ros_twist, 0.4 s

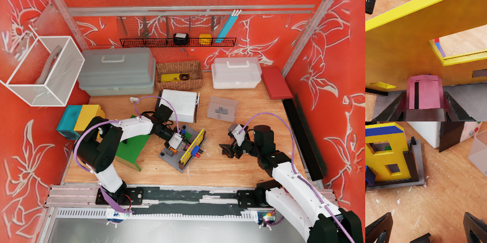R 228 -161 98, 52 65 -55, 76 -65 -3, 69. L 212 15 67, -26 -79 -56, -77 52 -37, 34. Camera -117 12 845, 51 3 -86, 2 -100 -2

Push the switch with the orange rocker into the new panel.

right_twist: {linear: {x: 0.135, y: -0.201, z: -0.001}, angular: {x: -0.01, y: 0.04, z: 0.10}}
right_gripper: {position: 0.070}
left_twist: {linear: {x: 0.000, y: 0.000, z: 0.000}, angular: {x: 0.00, y: 0.00, z: 0.00}}
left_gripper: {position: 0.000}
